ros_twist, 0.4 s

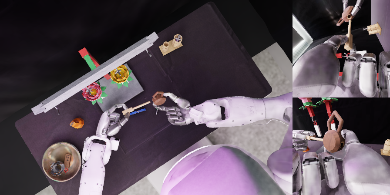R 390 -59 175, 83 42 37, 17 -81 56, 53, tips -58 -62 198, -55 -129 199, -27 -77 97, -7 -80 91, 11 -88 81. L 434 79 167, -20 -98 0, 88 -18 -44, 11, tips -44 85 189, -45 104 190, -27 77 97, -6 80 92, 12 87 83. Camera 379 24 1045, 6 -5 -100, -58 -81 0

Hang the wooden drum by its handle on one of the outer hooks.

right_twist: {linear: {x: 0.000, y: 0.000, z: 0.000}, angular: {x: 0.00, y: 0.00, z: 0.00}}
right_gripper: {position: 0.033}
right_thumb: {thumb_x: 0.000, thumb_y: 0.000, thumb_z: 0.000}
right_index: {index_x: 0.000, index_y: 0.000, index_z: 0.000}
right_middle: {middle_x: 0.000, middle_y: 0.000, middle_z: 0.000}
right_ring: {ring_x: 0.000, ring_y: 0.000, ring_z: 0.000}
right_little: {little_x: 0.000, little_y: 0.000, little_z: 0.000}
left_twist: {linear: {x: -0.010, y: 0.006, z: 0.003}, angular: {x: 0.00, y: 0.00, z: 0.00}}
left_gripper: {position: 0.000}
left_thumb: {thumb_x: 0.000, thumb_y: 0.000, thumb_z: 0.000}
left_index: {index_x: 0.000, index_y: 0.000, index_z: 0.000}
left_middle: {middle_x: 0.000, middle_y: 0.000, middle_z: 0.000}
left_ring: {ring_x: 0.000, ring_y: 0.000, ring_z: 0.000}
left_little: {little_x: 0.000, little_y: 0.000, little_z: 0.000}
